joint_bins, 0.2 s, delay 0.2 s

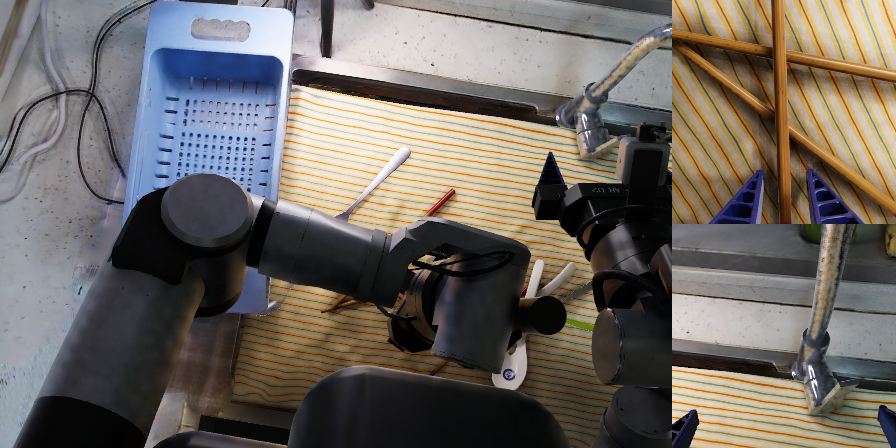R joints -10 -7 -7 -139 -15 86 -94, 436 -219 156, 81 13 -57, 16 -99 -1, 103. L joints -77 11 -76 -90 62 97 -72, 261 -47 13, 9 19 -98, 91 -42 0, 27. Camera 133 29 1056, 20 3 -98, 16 -99 0

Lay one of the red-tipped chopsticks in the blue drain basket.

128 128 128 128 128 128 128 255 128 128 128 130 129 127 130 0
